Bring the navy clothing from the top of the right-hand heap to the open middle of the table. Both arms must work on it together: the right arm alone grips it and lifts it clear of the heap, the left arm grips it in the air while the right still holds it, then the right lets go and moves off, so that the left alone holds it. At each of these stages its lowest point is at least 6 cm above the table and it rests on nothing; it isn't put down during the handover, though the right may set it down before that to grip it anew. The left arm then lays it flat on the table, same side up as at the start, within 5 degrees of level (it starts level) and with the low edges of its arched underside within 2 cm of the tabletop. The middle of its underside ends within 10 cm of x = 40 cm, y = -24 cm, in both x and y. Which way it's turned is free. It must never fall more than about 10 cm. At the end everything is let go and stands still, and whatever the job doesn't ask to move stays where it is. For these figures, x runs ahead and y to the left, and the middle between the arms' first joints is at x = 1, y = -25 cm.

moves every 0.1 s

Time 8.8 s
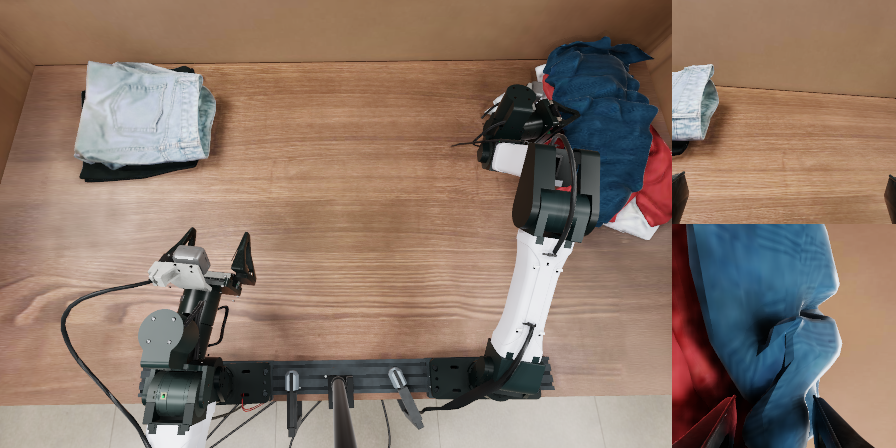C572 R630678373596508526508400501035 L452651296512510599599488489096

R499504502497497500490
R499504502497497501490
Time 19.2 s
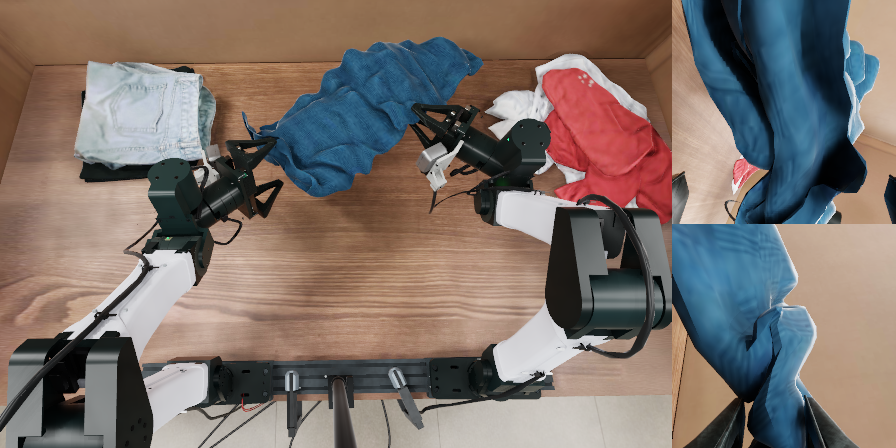C572 R533641347415496552511401510027 L475651329569526568500407535096

L507491516
L506490515503498499500
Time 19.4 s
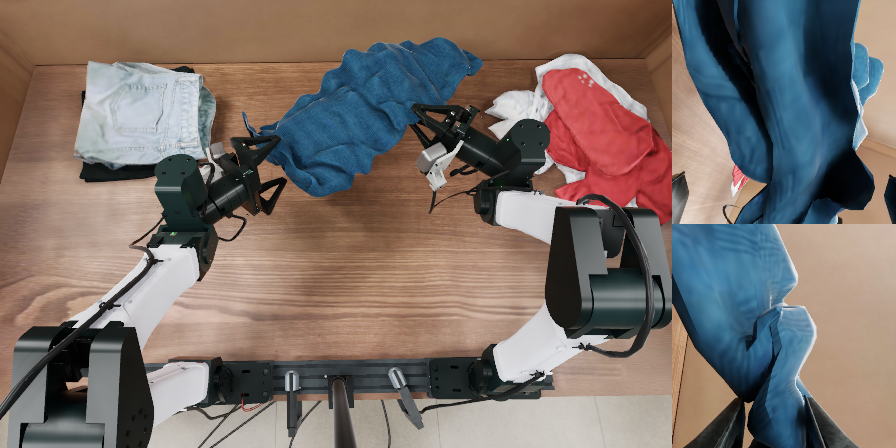C572 R533641348415496552511401510027 L477651330568526568500407536096

L506489515504499499500
L508491515503499499500
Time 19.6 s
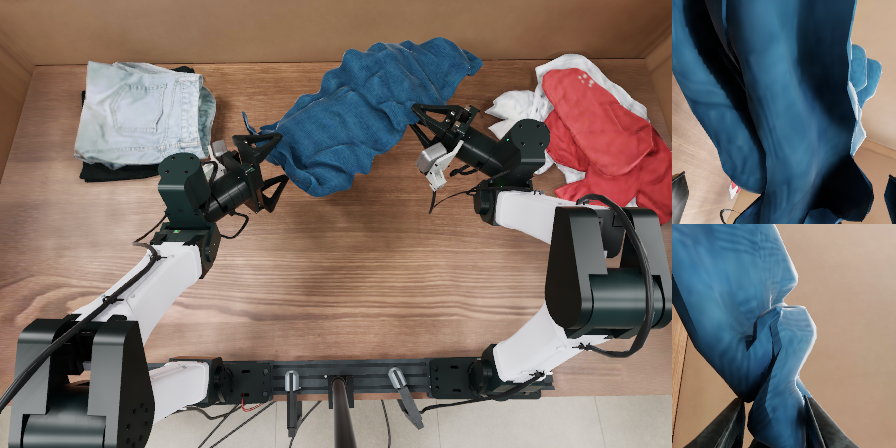C572 R533641348415496552511401510027 L477651332568526569499407536096

L507491514
L507490513503499499500
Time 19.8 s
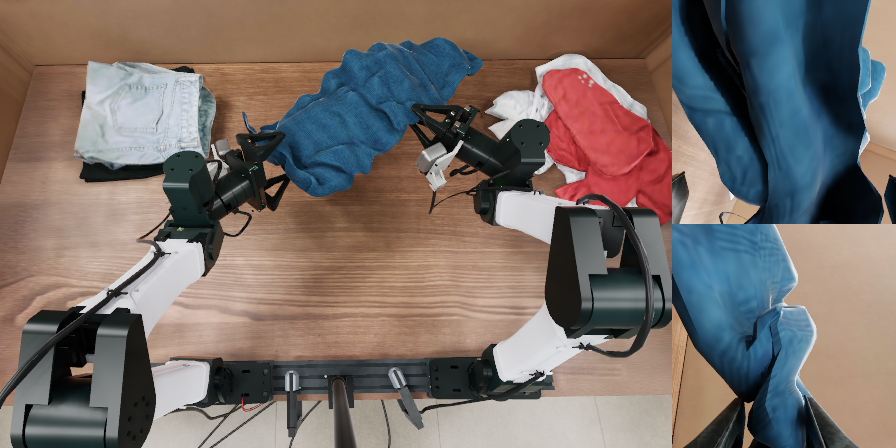C572 R533641348415496552511401510027 L478652332568526568499407536096

L506490513503499499500
L506490513503499499500
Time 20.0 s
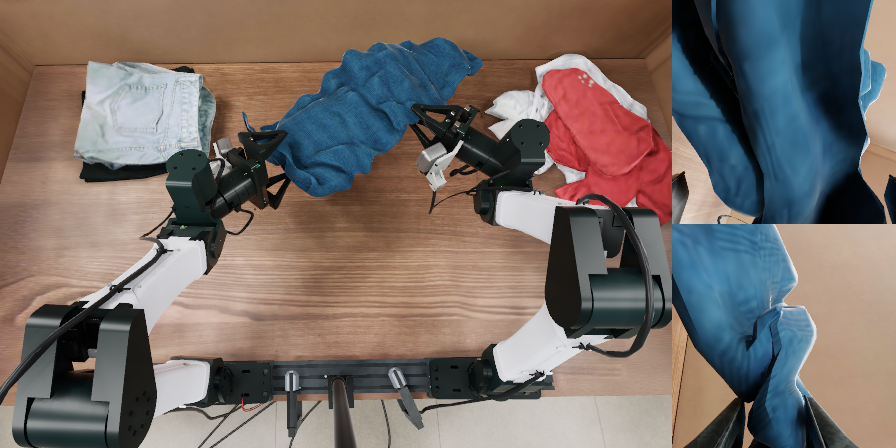C572 R533641348415496552511401510027 L479652334568526569499407536096

L505490511503499500460
L503489510503500500460
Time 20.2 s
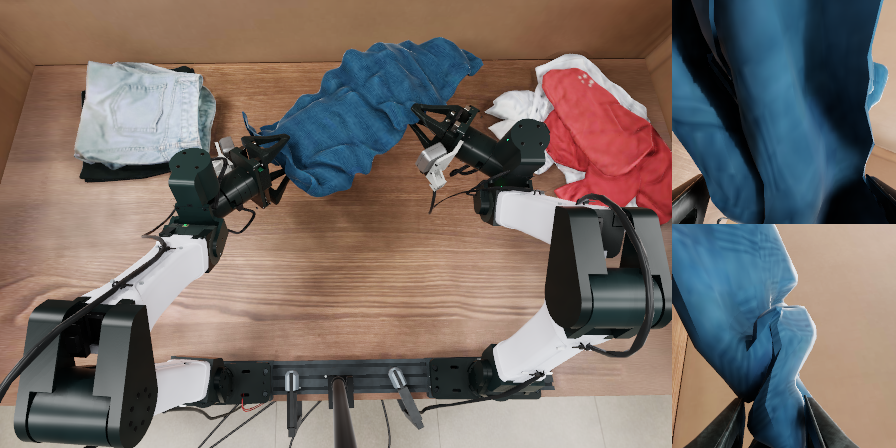C572 R533641348415496552511401510027 L480652334568526569499407536067

L502488509504500499460
L502490507503500499460
